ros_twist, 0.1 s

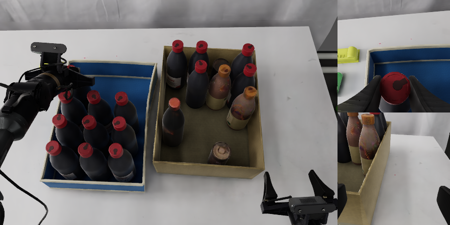R 180 -294 166, 97 2 -26, 3 -100 2, 100. L 464 243 201, 73 -8 -67, -12 -99 -1, 30. Camera -3 0 865, 46 -2 -89, -2 -100 1

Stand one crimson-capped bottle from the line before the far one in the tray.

right_twist: {linear: {x: 0.000, y: 0.000, z: 0.000}, angular: {x: 0.00, y: 0.00, z: 0.00}}
right_gripper: {position: 0.100}
left_twist: {linear: {x: 0.000, y: 0.000, z: 0.003}, angular: {x: 0.00, y: 0.00, z: 0.00}}
left_gripper: {position: 0.000}
